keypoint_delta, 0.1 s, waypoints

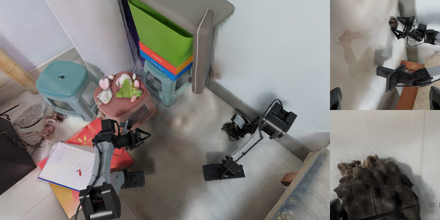R 418 1065 413, -49 78 38, 59 -2 81, 98. L -117 832 267, 83 50 26, 49 -87 10, 86. Camera 1089, -2 89 46, 100 2 0

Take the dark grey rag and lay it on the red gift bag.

R491509496493497494503507498 L500500500497506499501497499
